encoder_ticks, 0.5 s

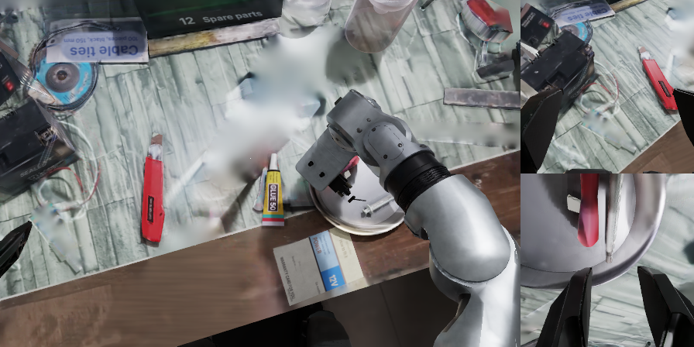R joints -88 -32 89 44 -15 -9 64, 368 -139 43, 17 -18 -97, 71 70 -1, 31. L joints -4 48 54 -41 1 85 -82, 219 290 190, 75 -28 -59, -32 -95 5, 82. Camera 159 1 713, 22 -1 -98, 3 -100 1
1041,1681,3059,2550,1875,1948,2773,31,1998,2596,2664,1580,2059,3015,1116,82

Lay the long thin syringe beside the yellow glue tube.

1057,1697,3062,2567,1872,1960,2760,13,1998,2596,2664,1580,2059,3015,1116,82
